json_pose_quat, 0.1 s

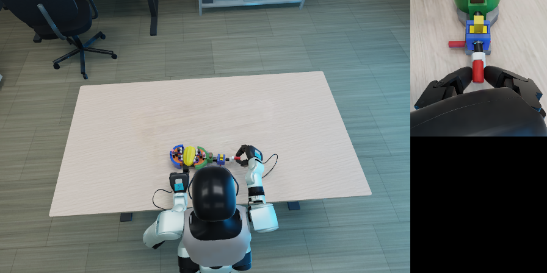R 318 -128 72, 10 64 -76, 99 -16 -1, 13, tips -10 72 124, -9 92 122, -47 42 56. L 261 120 51, 62 -16 -77, 74 -19 64, 0, tips 8 77 122, 8 84 125, 46 40 54. Camera -112 27 1105, 47 -1 -88, -5 -100 -2
{"right": {"position": [0.318, -0.128, 0.072], "rotation": [0.226, -0.718, -0.606, -0.258], "gripper": 0.013, "thumb": [-0.010, 0.072, 0.124], "index": [-0.009, 0.092, 0.122], "middle": [-0.047, 0.042, 0.056]}, "left": {"position": [0.261, 0.120, 0.051], "rotation": [0.268, 0.744, 0.576, 0.209], "gripper": 0.000, "thumb": [0.008, 0.077, 0.122], "index": [0.008, 0.084, 0.125], "middle": [0.046, 0.040, 0.054]}}

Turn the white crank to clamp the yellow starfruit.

{"right": {"position": [0.325, -0.130, 0.071], "rotation": [0.222, -0.720, -0.605, -0.260], "gripper": 0.000, "index": [-0.009, 0.093, 0.122]}, "left": {"position": [0.262, 0.120, 0.052], "rotation": [0.267, 0.744, 0.576, 0.209]}}
